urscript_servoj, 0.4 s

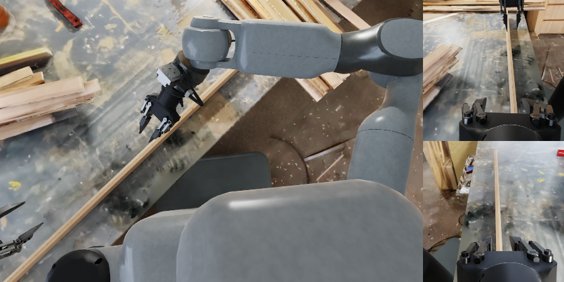R joints 23 64 -66 99 48 -20 -58, 276 162 163, -45 56 -70, 78 62 0, 35. L joints 157 -60 -117 -116 -45 -5 80, 109 432 217, 44 -55 -71, -79 -62 0, 66. Camera 119 12 973, 15 -2 -99, -11 -99 0
servoj([0.4069, 1.1163, -1.1549, 1.7310, 0.8380, -0.3497, -1.0099]) # right
rq_move(156) # right
servoj([2.7367, -1.0558, -2.0421, -2.0282, -0.7808, -0.0922, 1.3910]) # left
rq_move(66) # left

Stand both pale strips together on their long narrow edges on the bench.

servoj([0.4249, 1.1040, -1.1461, 1.7331, 0.8468, -0.3526, -1.0278]) # right
rq_move(153) # right
